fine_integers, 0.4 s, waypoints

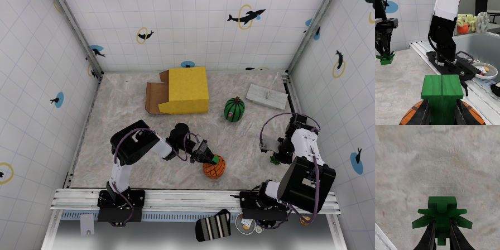R 173 -378 69, -1 1 -100, 94 -34 -1, 13. L 141 -93 118, -49 -87 -7, -87 49 2, 18. Camera -165 -14 946, 50 4 -87, 2 -100 -3
17294,-37764,6902,-25630,-17982,55,1318,14118,-9259,11817,8692,-14613,7904,1788

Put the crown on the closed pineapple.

15641,-31763,10537,-21804,-22402,165,0,14582,-9436,11602,8929,-14580,8205,0
